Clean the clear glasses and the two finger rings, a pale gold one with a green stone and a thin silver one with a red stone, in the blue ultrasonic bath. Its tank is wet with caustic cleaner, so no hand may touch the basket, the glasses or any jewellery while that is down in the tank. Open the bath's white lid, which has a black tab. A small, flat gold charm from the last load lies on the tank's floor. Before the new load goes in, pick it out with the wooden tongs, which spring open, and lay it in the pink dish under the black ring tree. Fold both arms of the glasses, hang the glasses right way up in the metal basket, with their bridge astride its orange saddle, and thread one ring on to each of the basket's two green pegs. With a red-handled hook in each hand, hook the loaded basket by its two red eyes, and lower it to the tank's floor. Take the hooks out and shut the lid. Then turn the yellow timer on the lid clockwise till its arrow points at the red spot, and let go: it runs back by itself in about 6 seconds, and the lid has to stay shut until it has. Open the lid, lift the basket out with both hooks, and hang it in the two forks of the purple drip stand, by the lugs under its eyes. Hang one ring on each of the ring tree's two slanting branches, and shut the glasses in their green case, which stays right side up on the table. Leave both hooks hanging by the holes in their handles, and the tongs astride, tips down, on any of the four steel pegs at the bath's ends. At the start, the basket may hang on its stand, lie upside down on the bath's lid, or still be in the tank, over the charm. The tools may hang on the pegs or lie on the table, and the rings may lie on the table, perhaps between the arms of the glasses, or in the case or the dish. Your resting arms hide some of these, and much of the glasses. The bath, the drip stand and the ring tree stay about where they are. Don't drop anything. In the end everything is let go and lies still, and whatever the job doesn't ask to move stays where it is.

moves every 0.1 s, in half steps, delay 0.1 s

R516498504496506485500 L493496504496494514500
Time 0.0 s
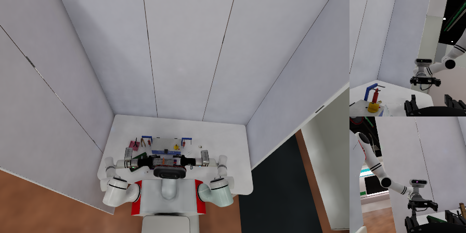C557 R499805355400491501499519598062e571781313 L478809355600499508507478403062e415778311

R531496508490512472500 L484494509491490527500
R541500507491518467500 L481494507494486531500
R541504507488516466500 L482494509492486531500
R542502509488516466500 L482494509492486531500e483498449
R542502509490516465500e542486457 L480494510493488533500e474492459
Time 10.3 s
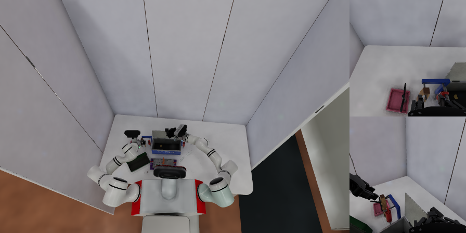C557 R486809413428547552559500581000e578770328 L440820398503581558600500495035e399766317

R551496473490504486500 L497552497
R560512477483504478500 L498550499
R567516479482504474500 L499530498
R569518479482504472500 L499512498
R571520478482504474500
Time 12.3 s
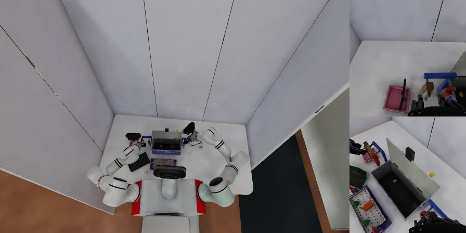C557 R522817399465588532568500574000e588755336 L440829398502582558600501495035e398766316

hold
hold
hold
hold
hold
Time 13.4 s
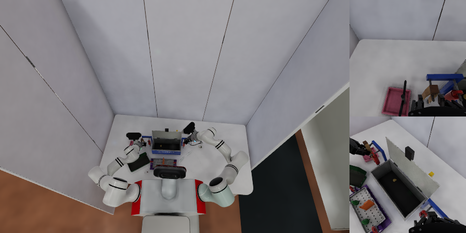C557 R522817399465588532567500574000e588754336 L439834401503582557600500495035e399767317

L505512509
L504506505
L503506503
L504508505
L504512507
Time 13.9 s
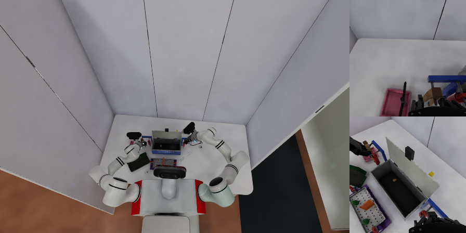C557 R522817399465588532567500574000e588754336 L440837403503582557600500495035e400767317

L504510507e498494509
L503506503500502500489e496492507
L499500502501502502489
L498500501501502502493
hold
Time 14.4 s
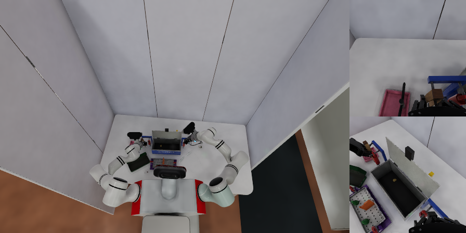C557 R522817399465588532567500574000e588754336 L440838404503582557600500494025e400767318

hold
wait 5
L501492487
L499484473
L499478459
L496472449
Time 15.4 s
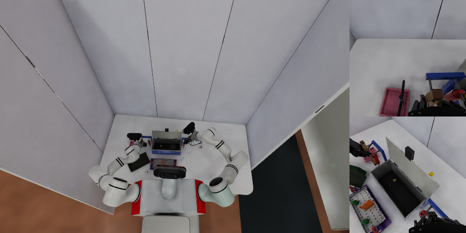C557 R522817399465588532567500574000e588754336 L440835400503582557600500494025e398766317

L498444449
L497420453
L529418471
L557432480500504500500
L579458499501508498500
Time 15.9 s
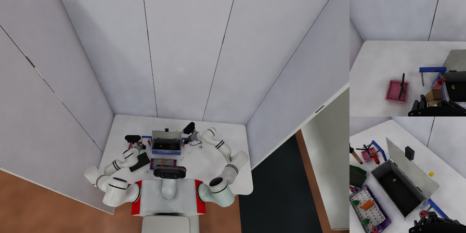C557 R522817399465588532567500574000e588754336 L443820390503582557600501494025e396764317

L574484512499506498500
L573496517500506500500
L574498519
L574500519499506498500
L572498519499506498500
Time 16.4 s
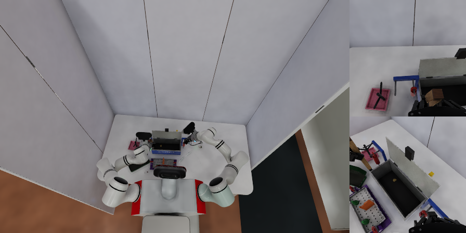C557 R522817399465588532567500574000e588754336 L461817393506582557599500489025e409765329

L562498535500506500500
L554498551
L541498549
L525520537
L511544530
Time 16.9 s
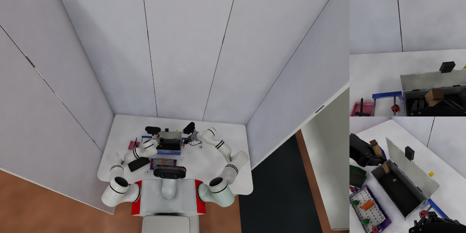C557 R522817399465588532567500574000e588754336 L474817403508582557599501486025e419764337

L502554516
L502550501e494504493
L503542497e491500498
L500526500
L500520500
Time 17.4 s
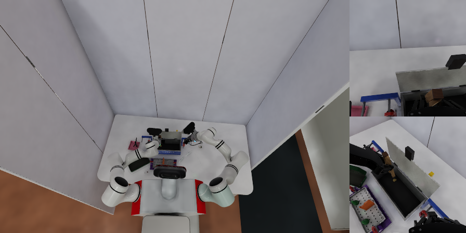C557 R522817399465588532567500574000e588754336 L474828406508582557599500485025e420765336

L500522500
L501522498
L501516498e493490506
L503514497e493486510
L501512502
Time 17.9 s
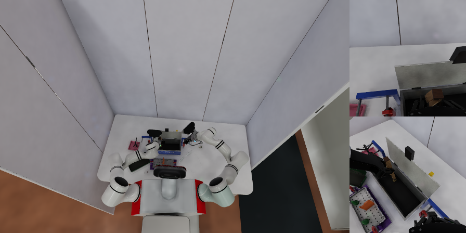C557 R522817399465588532567500574000e588754336 L474833406508582557599500486025e420765335

L501514502
L501512502
L501508498
L501504498e497494505
L504502499e497494505
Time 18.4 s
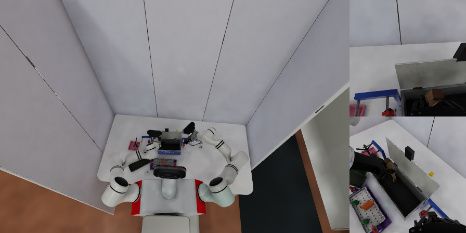C557 R522817399465588532567500574000e588754336 L474836406508582557599500486025e419765336

hold
hold
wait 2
L500506500
L502514499499502498500
L500516500
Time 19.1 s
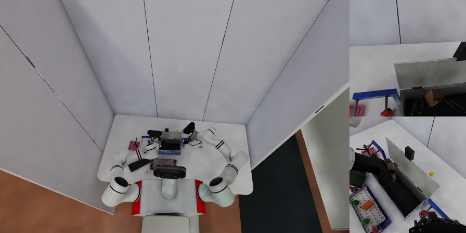C557 R522817399465588532567500574000e588754336 L475837406509582557599500485025e419764337

L499514498
L499512498e501490510
L501512498e501488512
L499506502
L498504501
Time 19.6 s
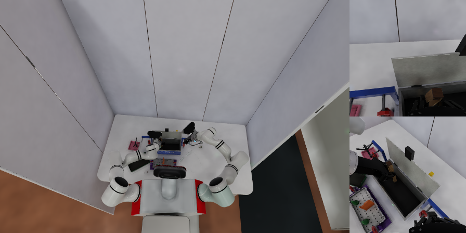C557 R522817399465588532567500574000e588754336 L475839406510582557599499484025e419763337

L498502499499500502488
L498502499498500501488
L499502498500500500492
L498500499500500500492
L499500498500500500492
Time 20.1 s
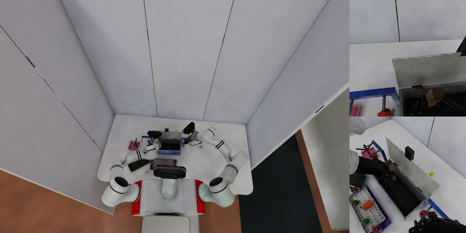C557 R522817399465588532567500574000e588754336 L474840406509582557599500485020e419763337

hold
L500484500
L500468500
L499456504
L499454504
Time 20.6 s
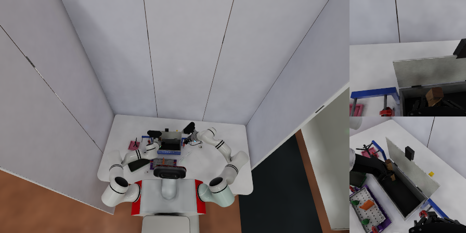C557 R522817399465588532567500574000e588754336 L474836406509582556599500485020e418761338

L499440504
L499428504
L500428506
L499436504
L501462504
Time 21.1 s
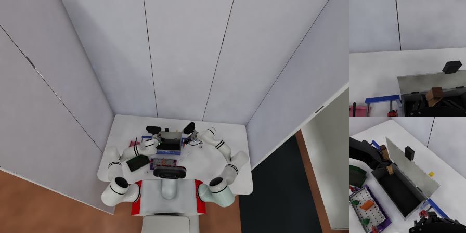C557 R522817399465588532567500574000e588754336 L474821406509582556599499485020e416756342

L501486504
hold
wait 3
L484472502500494500490
L468448503498488501490
L450424506498480501490
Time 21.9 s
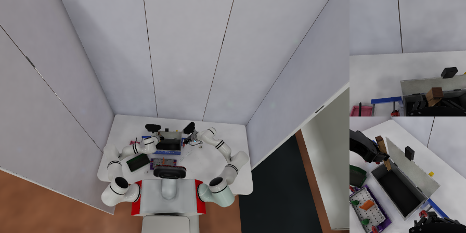C557 R522817399465588532567500574000e588754336 L471813406507582556599500489020e415751344

L439412505498478501490
L421420506500474500490
L406436506500472500490e472480495
L410466505498474501490e471496487
L422488503498478501490
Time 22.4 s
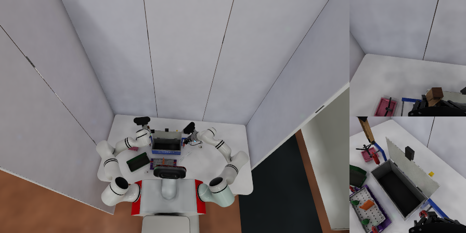C557 R522817399465588532567500574000e588754336 L454796407495583556600500509020e410744346

L425500500498480501490
L449500502500486500490
L452512501500488500490
L442522502502484499490
L428528502500480500490
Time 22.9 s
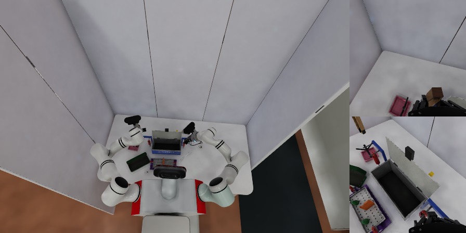C557 R522817399465588532567500574000e588754336 L438797408487583554597500523020e404745342

L457518502500488500490
L465532501500488500490e495526483
L464550504502486499490e497538476
L456564498500484500490
L475542499500490500490
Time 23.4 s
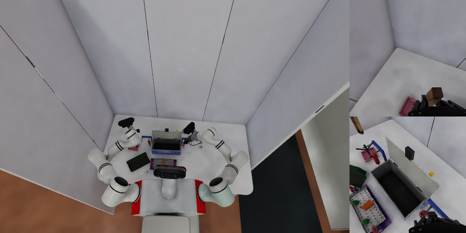C557 R522817399465588532567500574000e588754336 L426805409480582553594500535020e401750336

L477544498500492500490
L473556501502490499490
L463570496500486500490
L481544499499490498490
L489546499
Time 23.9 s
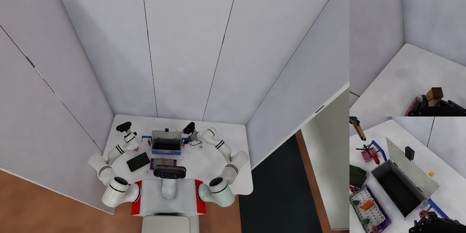C557 R522817399465588532567500574000e588754336 L418819409475582551590500544020e401757331

L494558502500496500490
L494552493
L501542498
L500540500
L501542496
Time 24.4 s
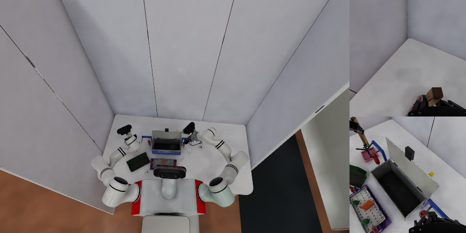C557 R522817399465588532567500574000e588754336 L417829409474582551589500546020e402760329

L501530498
L502526499e497494503
L502522499e493490506
L498516501
L498510501
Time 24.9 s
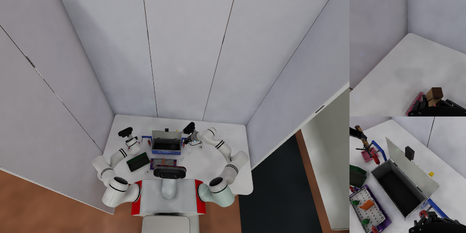C557 R522817399465588532567500574000e588754336 L417836409474582551589500546020e403761329

L500510500
L501514498
L501516498e495490505
L499516498e494488508
L499506502500502500514
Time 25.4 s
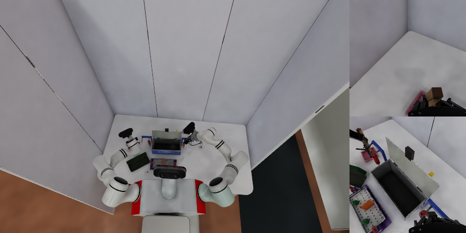C557 R522817399465588532567500574000e588754336 L418839409474582550589500546020e403761329

hold
hold
L499502498500500500492
L499502498500500500491
L499502498500500500494
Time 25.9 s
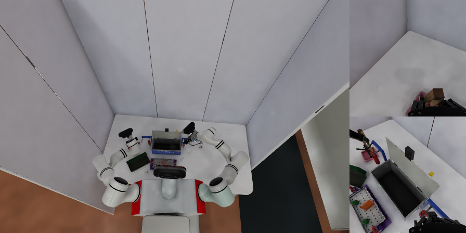C557 R522817399465588532567500574000e588754336 L417839409474582551589500546025e402760330

hold
hold
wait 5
R527508499500500500532 L500470500
R552516500498500499532 L500440500
R571524503497502497525 L493430504
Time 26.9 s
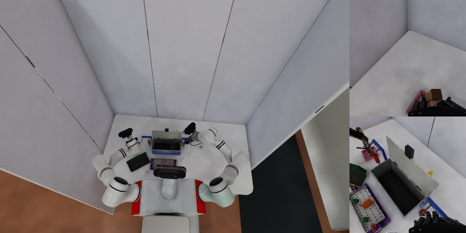C557 R527819399466589531567500574025e590754334 L418834408474582550589500546024e400758330

R569522503498502499507 L489438497
R565522501 L486446496
R561526502498500499500 L468468482500506500500
R559530502 L447488467500510500500
R561530504 L431502455498508501500
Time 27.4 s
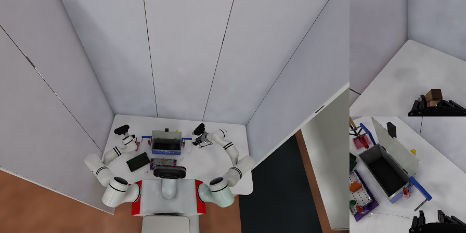C557 R542825399467590530566500575032e595754329 L413824406476582552591499542024e394752328

R540518501 L458498475
R538526502498502499500 L479498471500510500500e473496456
R545536504 L493496458500522500500e466494439
R552544502497500497500 L483500447500520500500
R540550501495500497500 L513500457500522500500
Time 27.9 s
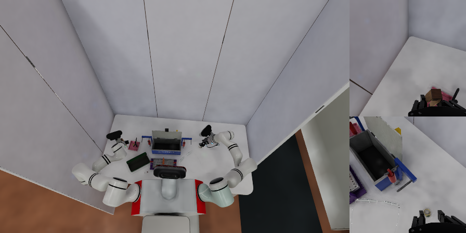C557 R555833400469591529566499575032e596755327 L406824395483583553595500531024e384750314

R531558506 L544500465500526500500
R522554504498498499500 L553500473500526500500
R497544503498498499500 L552508485500522500500
R474536505498498499500 L562516499502520499500
R466534505498496499500 L575520502502522499500e525542508
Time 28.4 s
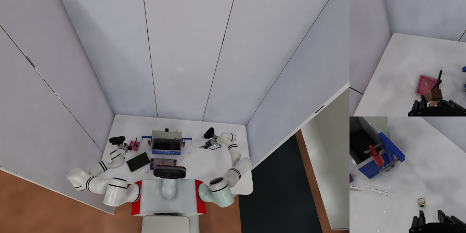C557 R560846401471592525566500575032e592758329 L418826388495583556600500509024e382750308

R480522503 L549512503502514499500e519532503
R490508501 L541516513500506500500
L544524525501506502500
L553524525502508499500
L539520520502508499500
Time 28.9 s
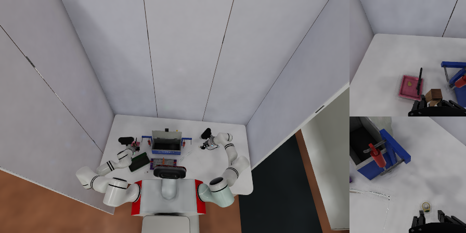C557 R558849402471593525565500576032e589759331 L430831391500582557600500500024e387756312

L522510512
L518508512
L518510514
L520510511500502500500
L515508510
